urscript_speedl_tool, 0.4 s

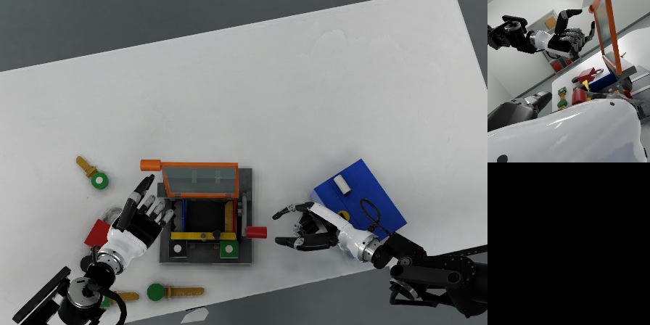R 64 1152 169, -100 1 -6, -5 52 85, 47, tips -18 111 203, -18 180 219, -32 110 174, -53 115 167, -72 125 156. L -173 1079 250, 25 -31 92, 5 95 31, 35, tips 30 111 190, 32 182 200, 39 126 148, 60 131 142, 81 134 135. Camera 1276, 0 97 25, 100 0 0

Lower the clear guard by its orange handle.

speedl(in_tool([-0.056, 0.029, 0.031, 0.04, -0.15, -0.16]), a=5) # right
rq_move(103) # right
set_thumb([0.000, 0.000, 0.000]) # right
set_index([0.000, 0.000, 0.000]) # right
set_middle([0.000, 0.000, 0.000]) # right
set_ring([0.000, 0.000, 0.000]) # right
set_little([0.000, 0.000, 0.000]) # right
speedl(in_tool([0.000, 0.000, 0.000, 0.00, 0.00, 0.00]), a=5) # left
rq_move(130) # left
set_thumb([0.000, 0.000, 0.000]) # left
set_index([0.000, 0.000, 0.000]) # left
set_middle([0.000, 0.000, 0.000]) # left
set_ring([0.000, 0.000, 0.000]) # left
set_little([0.000, 0.000, 0.000]) # left
